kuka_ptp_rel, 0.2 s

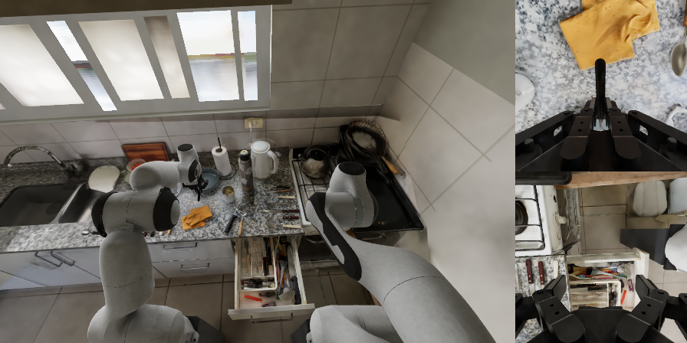R joints 0 -40 1 -154 0 112 44, 323 -302 499, -4 -2 -100, -100 -2 4, 85. L joints -4 32 5 -103 -1 134 130, 653 316 302, -1 4 -100, -9 99 4, 10. Camera -67 -49 1268, 67 3 -75, 1 -100 -3

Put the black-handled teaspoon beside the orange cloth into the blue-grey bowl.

L: PTP_REL {A1 1.15, A2 4.58, A3 -0.14, A4 8.09, A5 -0.52, A6 -3.40, A7 1.19}
L: GRIP(0.2)
